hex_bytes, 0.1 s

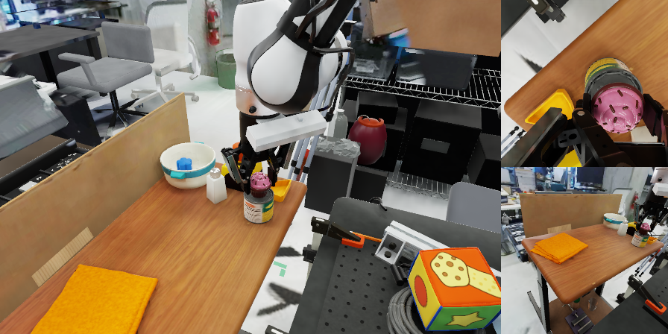R 18 425 583, 0 100 0, -90 0 -44, 52. Camera 507, 0 55 84, 100 0 0

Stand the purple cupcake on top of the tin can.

800800800800800800000
